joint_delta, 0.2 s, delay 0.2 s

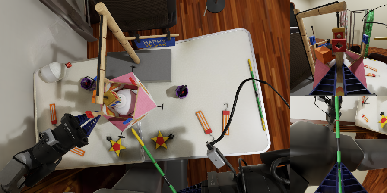R joints 45 -76 -26 -122 -155 90 -115, 77 -198 399, -18 97 -16, 11 -14 -98, 7. L joints 21 55 -14 -141 -43 -14 11, 289 66 365, 58 -81 2, -81 -58 -1, 14. Camera 284 -201 903, 11 19 -98, 0 -98 -19

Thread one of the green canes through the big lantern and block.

R490497510502500496498493 L500500501500500500500486
